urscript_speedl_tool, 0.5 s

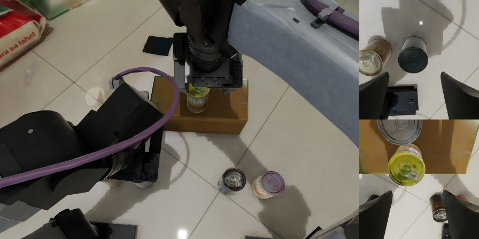R 40 371 257, 6 92 40, 100 -4 -6, 70. L -110 437 115, 6 92 40, 99 -1 -12, 72. Camera 577, -3 90 44, 100 4 0

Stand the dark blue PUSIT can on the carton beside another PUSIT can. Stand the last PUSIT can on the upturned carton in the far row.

speedl(in_tool([-0.201, 0.091, -0.009, 0.00, 0.01, 0.01]), a=5) # right
rq_move(49) # right
speedl(in_tool([-0.001, 0.000, 0.010, 0.01, 0.01, 0.00]), a=5) # left
rq_move(43) # left
